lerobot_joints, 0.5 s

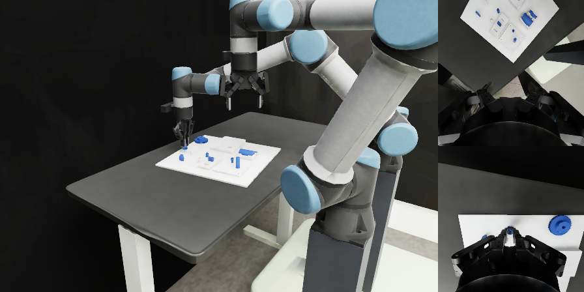R joints -162 -43 66 -113 -90 10, 691 118 54, 0 0 -100, 14 -99 0, 14. L joints -203 -116 117 -89 -90 19, 326 254 288, -4 1 -100, -67 -74 2, 85. Camera -154 1055 527, 54 -76 -37, -81 -58 0
{"right_j1.pos": -161.8, "right_j2.pos": -43.2, "right_j3.pos": 66.1, "right_j4.pos": -112.9, "right_j5.pos": -90.0, "right_j6.pos": 10.3, "right_grip.pos": 17, "left_j1.pos": -203.2, "left_j2.pos": -115.6, "left_j3.pos": 117.0, "left_j4.pos": -89.0, "left_j5.pos": -90.4, "left_j6.pos": 18.8, "left_grip.pos": 100}

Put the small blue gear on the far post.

{"right_j1.pos": -161.8, "right_j2.pos": -42.9, "right_j3.pos": 66.3, "right_j4.pos": -113.2, "right_j5.pos": -89.9, "right_j6.pos": 10.3, "right_grip.pos": 0, "left_j1.pos": -203.2, "left_j2.pos": -115.6, "left_j3.pos": 117.0, "left_j4.pos": -89.0, "left_j5.pos": -90.4, "left_j6.pos": 18.8, "left_grip.pos": 100}
